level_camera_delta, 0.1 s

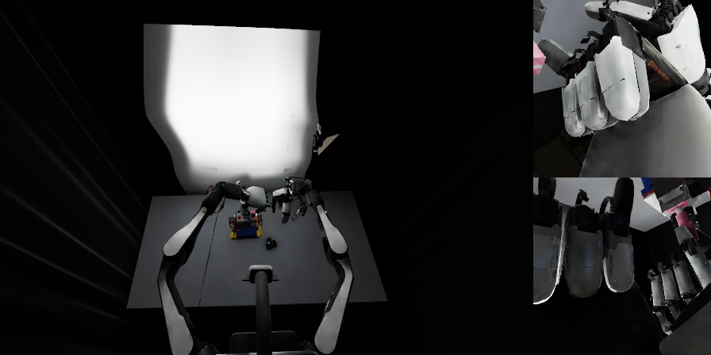R 87 1018 572, -46 62 -63, 41 -48 -77, 90, tips 24 135 75, 29 17 84, 25 75 10, 40 75 -2, 55 74 -17. L -39 997 571, 7 85 -52, 96 8 27, 26, tips 34 -100 70, 35 -47 71, 16 -73 11, 30 -72 -4, 44 -72 -18. Camera 1192, 2 79 62, 100 -3 0

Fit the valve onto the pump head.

R500500500500500500505t500500500i500501500m500500500 L501500502501500500506t500500500i500500500r500500500
